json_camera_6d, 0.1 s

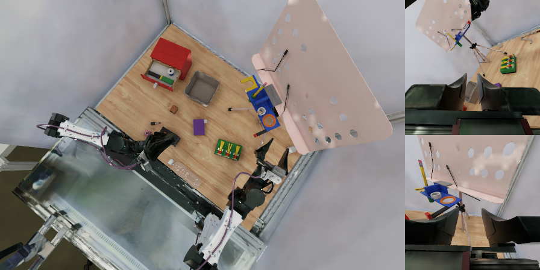R 276 41 689, 53 -84 -15, 83 54 -14, 58. L -134 21 809, 98 -6 -20, 18 76 63, 25. Camera 1087, 1 -15 -99
{"right": {"position": [0.276, 0.041, 0.689], "rotation": [-0.202, 0.048, -0.978, 0.826, 0.544, -0.144], "gripper": 0.058}, "left": {"position": [-0.134, 0.021, 0.809], "rotation": [-0.114, 0.652, -0.750, 0.176, 0.756, 0.631], "gripper": 0.025}}

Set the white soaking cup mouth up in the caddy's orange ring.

{"right": {"position": [0.300, 0.061, 0.712], "rotation": [-0.226, 0.015, -0.974, 0.746, 0.646, -0.163], "gripper": 0.058}, "left": {"position": [-0.134, 0.020, 0.809], "rotation": [-0.114, 0.652, -0.750, 0.176, 0.756, 0.630], "gripper": 0.025}}
